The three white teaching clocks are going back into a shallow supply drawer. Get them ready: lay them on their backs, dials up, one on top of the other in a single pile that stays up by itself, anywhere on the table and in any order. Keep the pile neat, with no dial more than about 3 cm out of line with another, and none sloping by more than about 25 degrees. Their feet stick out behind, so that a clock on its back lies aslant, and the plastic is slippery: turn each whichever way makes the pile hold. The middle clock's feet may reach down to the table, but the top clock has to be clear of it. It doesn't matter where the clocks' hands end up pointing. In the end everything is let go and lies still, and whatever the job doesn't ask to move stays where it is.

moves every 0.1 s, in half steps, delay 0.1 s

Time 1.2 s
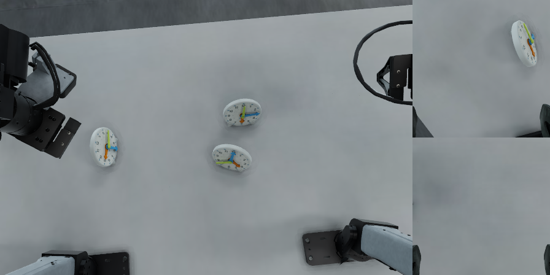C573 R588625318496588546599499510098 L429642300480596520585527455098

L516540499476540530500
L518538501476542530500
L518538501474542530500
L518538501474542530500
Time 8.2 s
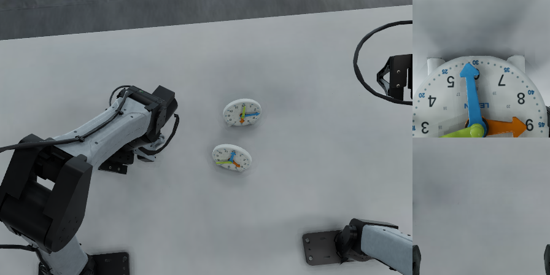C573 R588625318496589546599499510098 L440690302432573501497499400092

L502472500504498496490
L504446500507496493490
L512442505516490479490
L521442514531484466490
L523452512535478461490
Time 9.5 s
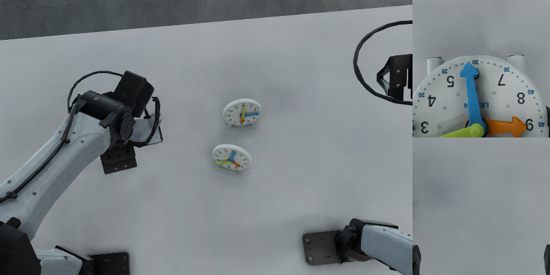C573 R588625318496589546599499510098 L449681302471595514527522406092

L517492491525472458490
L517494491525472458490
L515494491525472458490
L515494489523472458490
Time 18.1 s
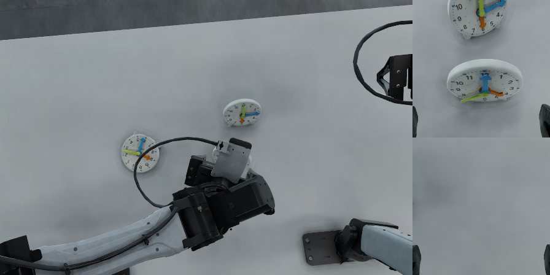C573 R588625318496589546599499510098 L514674289517576563596503471097

L504496504
hold
hold
hold
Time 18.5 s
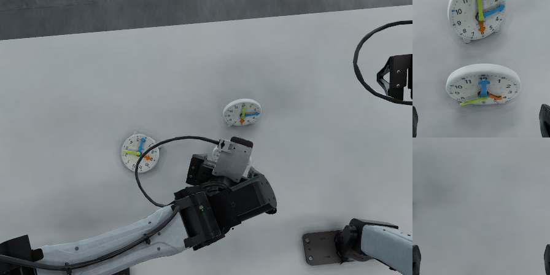C573 R588625318496589546599499510098 L514673289517575564596503472097

hold
L505506510
L510512521
L514516527498502500500
L511518533
L511518535
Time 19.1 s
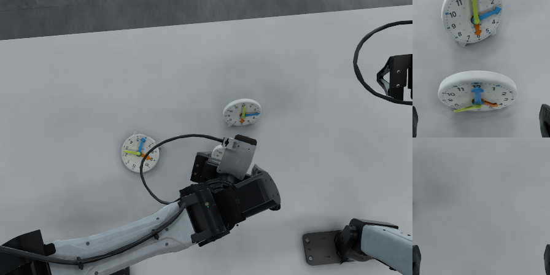C573 R588625318496589546599499510098 L517675291517575564596502472097

L511518533496504502500
L509520533494506502500
L509520533496506500500
L506528523496504500500
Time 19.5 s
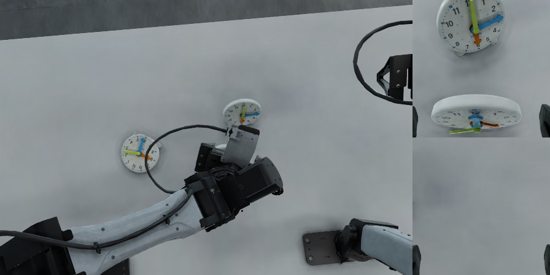C573 R588625318496589546599499510098 L519677297517575564596502472097

L503536512496504502500
L498542502496504502500
L490544495496504504500
L481542490494504506500
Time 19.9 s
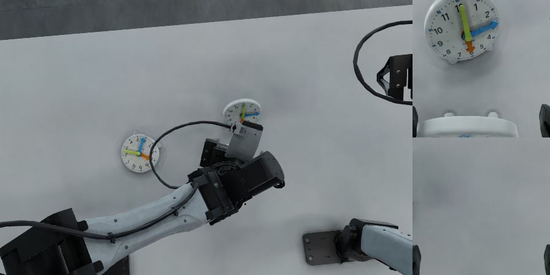C573 R588625318496589546599499510098 L521680300519574565596500472097

L477548484491504509500
L479546484493504507500
L479546482493502507500
L479544482493502507500
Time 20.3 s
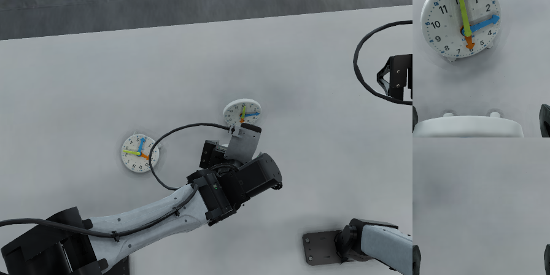C573 R588625318496589546599499510098 L521683299519574565596500472097

L479544482493502507500
L479542482494502506500
L481542480494502506500
L483536483494502506500
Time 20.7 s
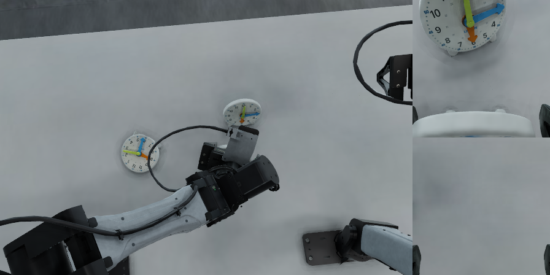C573 R588625318496589546599499510098 L520685299519574564596500472097

L483532483494502506500
L485528485496502506500
L485528485496502506500
L485526485496502506500
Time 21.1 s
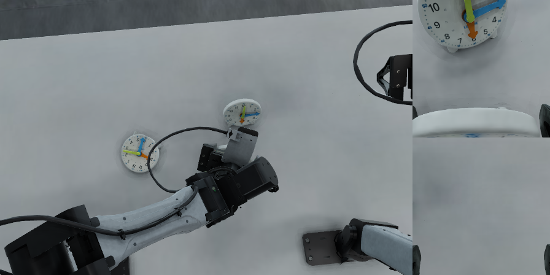C573 R588625318496589546599499510098 L520686298519574564596500472097

L483526487496502506500
L487520489496502504500
L494512494
L498506496498502500485
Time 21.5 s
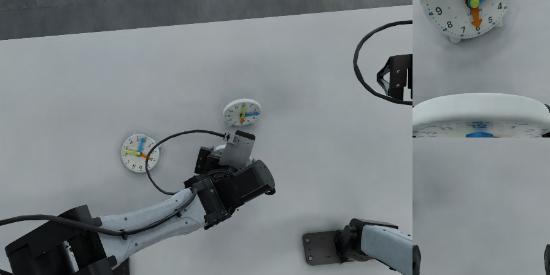C573 R588625318496589546599499510098 L518689297517576563596502471097

L500502498498502500485
L500502498498500500490
L500500498498500500491
L500502498498500500491
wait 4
L496470498
L492438499496502502490
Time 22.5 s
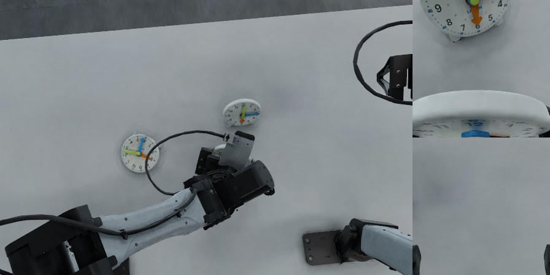C573 R588625318496589546599499510098 L518689297517576563596502471092

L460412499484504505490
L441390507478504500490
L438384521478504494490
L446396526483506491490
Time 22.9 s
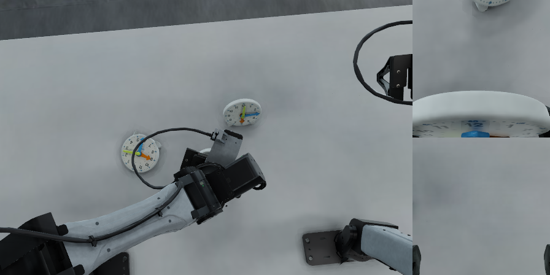C573 R588625318496589546599499510098 L506683293508587549595509470091

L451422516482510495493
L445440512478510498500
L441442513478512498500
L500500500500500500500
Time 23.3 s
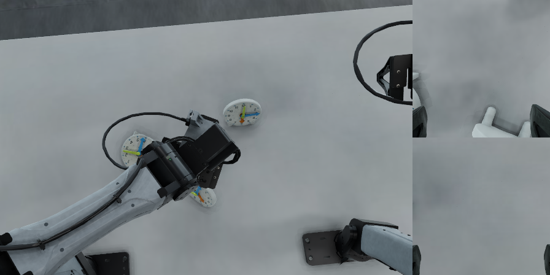C573 R588625318496589546599499510098 L493676293504595532595507469082

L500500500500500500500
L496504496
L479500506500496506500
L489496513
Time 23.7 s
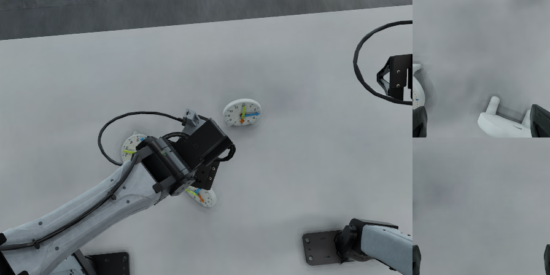C573 R588625318496589546599499510098 L493676291504596529594506467082

L491496511
L491496511
L491468507504498500515
L492442501504498500515
L503426488517508489507
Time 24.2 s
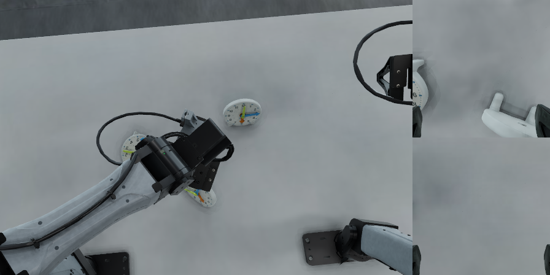C573 R588625318496589546599499510098 L490676290501597526594508467093

L516416481530518476500
L511432463536526475500
L504462450534530481500
L498486450531532486500
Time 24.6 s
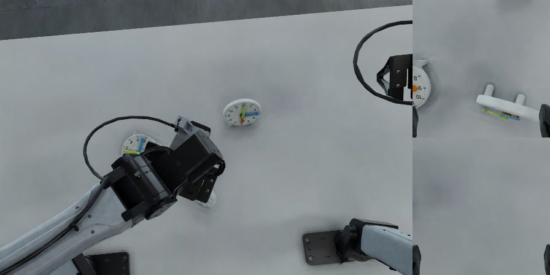C573 R588625318496589546599499510098 L492667285514592537592501461097

L496494452531532486500
L498494456531530486500
L499496462529526488500
L500496472525522490500
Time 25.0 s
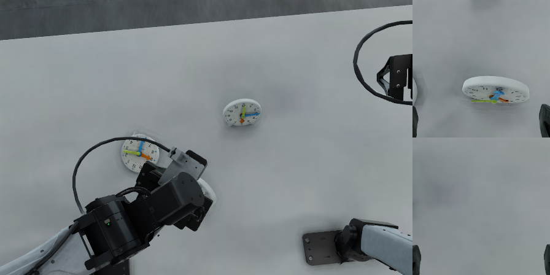C573 R588625318496589546599499510098 L492667276530584545585498447097

L499502486520516496500
L502504496516510497500
L504508500514508499500
L504508500512508499500
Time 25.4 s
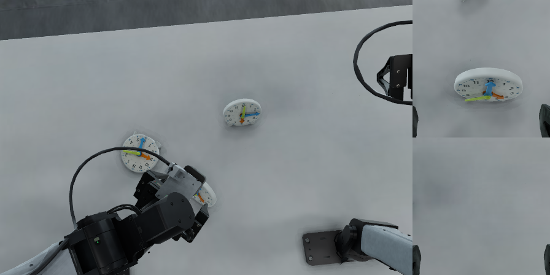C573 R588625318496589546599499510098 L492669273537579549580499440097

L502506498510506497500
L504504498510506497500
L504500500510506497500
L504494500510506499500
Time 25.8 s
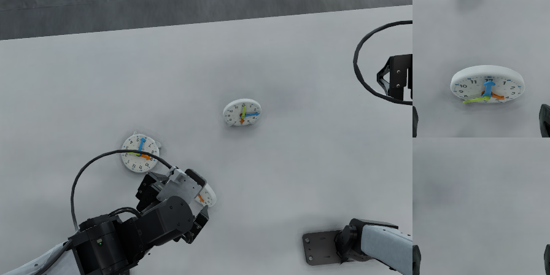C573 R588625318496589546599499510098 L492672273538578549579500439097

L502490500508504499500
L504488502508504499500
L504488502508502497500
L502488502508502497500
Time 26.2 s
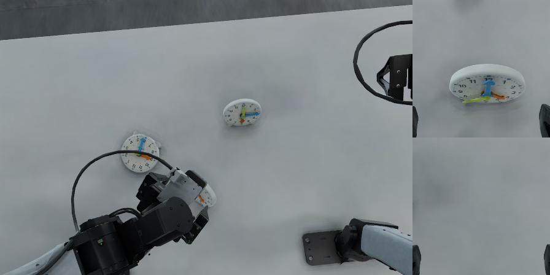C573 R588625318496589546599499510098 L492673273539578550578500438097

L500490500506502498500
L500494502
hold
hold
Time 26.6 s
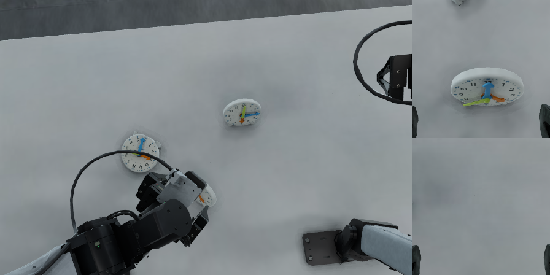C573 R588625318496589546599499510098 L493672273540576551578502437097

hold
hold
L510508505
L519514510500502500500
L523526514
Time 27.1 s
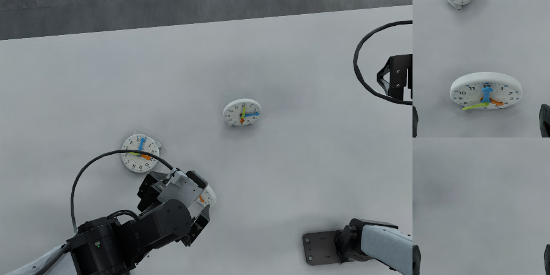C573 R588625318496589546599499510098 L494671274541575552578501437097

L521534514496504506500
L521534514496504504500
L519532516494504504500
L517532519494504504500
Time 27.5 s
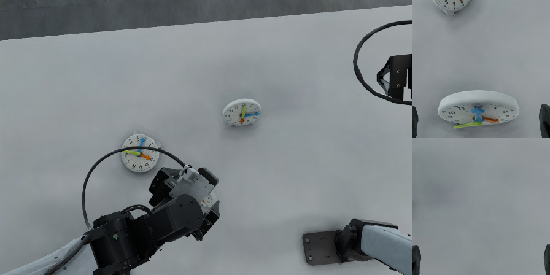C573 R588625318496589546599499510098 L499674276542574552576502436097

L516532521494502504500
L513534515494502502500
L507540509494502502500
L498544500494502502500
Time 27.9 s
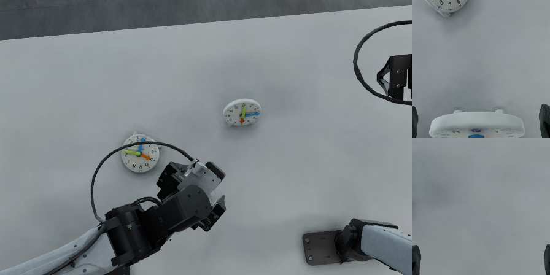C573 R588625318496589546599499510098 L502678279543574552576502435097

L491548493494502506500
L489538493494500504500
L491532493494500504500
L493528493
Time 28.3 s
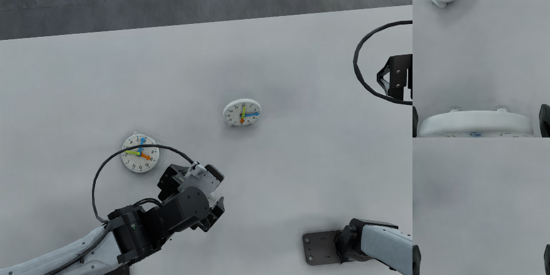C573 R588625318496589546599499510098 L501683279542575551576502435097

L493528493
L494526494
L495526492
L493526491
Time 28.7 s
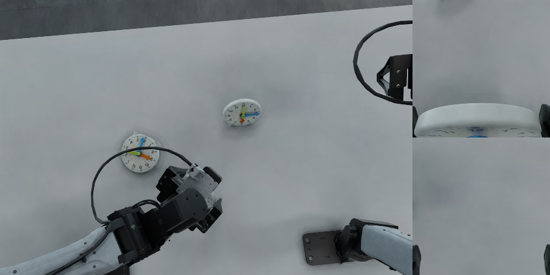C573 R588625318496589546599499510098 L500686279542575551576502435097

L493528491
L494522494
L496516494
L498512496
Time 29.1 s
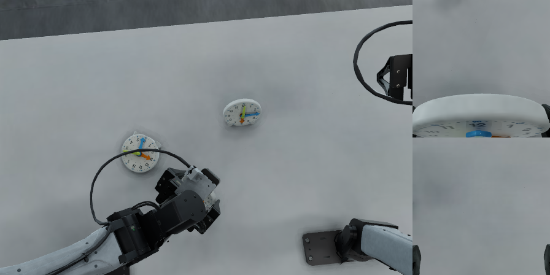C573 R588625318496589546599499510098 L499688278542575551576502435097

L498512496
L498510496
L498512496
L500510496
L500506496
L502502496498500498485
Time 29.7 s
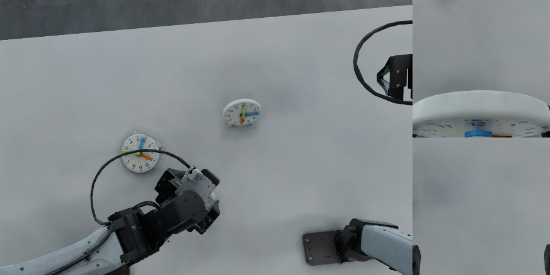C573 R588625318496589546599499510098 L499689278541576550576503435097

L502500498498500498485
L500500498500500498490
L500500498500500500491
L500500498500500500491
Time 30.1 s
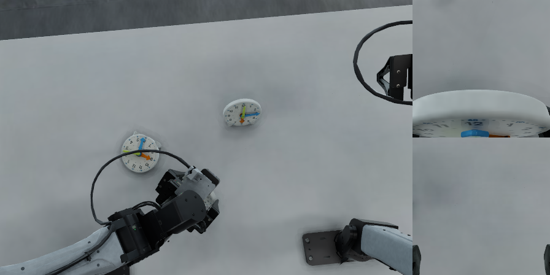C573 R588625318496589546599499510098 L499689278541576550576502435092

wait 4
L496472502498500502490
L492442503496498502490
L474422518486494505490
L467410536479488506490
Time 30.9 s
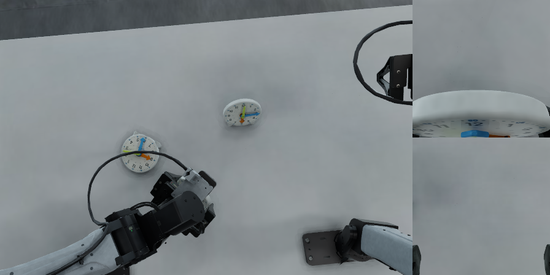C573 R588625318496589546599499510098 L495688275535582546576504435092

L460412553477484506490
L458424553475488506490
L479446540486496501490
L477458538484498503490
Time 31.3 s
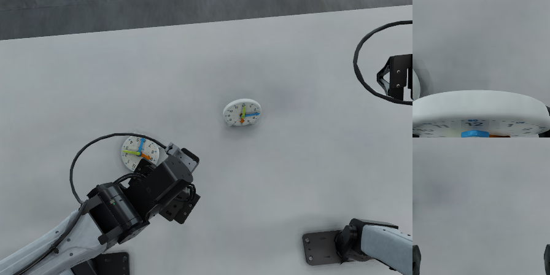C573 R588625318496589546599499510098 L484679280522591534583501444092

L459462537475496510490
L444460548471490516490
L446458554473492514490
L446466554473492514490
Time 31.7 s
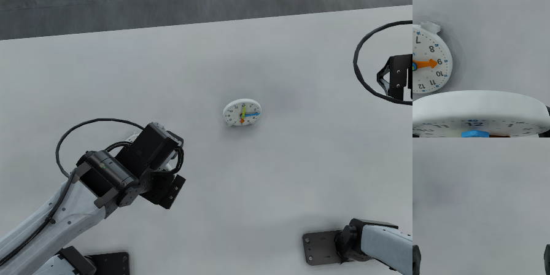C573 R588625318496589546599499510098 L474676283509598517587500451092

L446470552473494514490
L468476544485498509490
L473484542487500507490
L469490536483500509490
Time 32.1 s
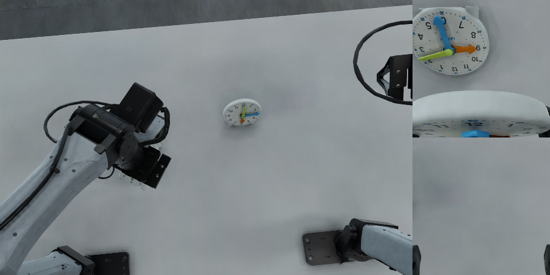C573 R588625318496589546599499510098 L466674288499600500590501457092

L465494537483498511490
L477502532487500507490
L486506529494502506490
L490506525496502504490
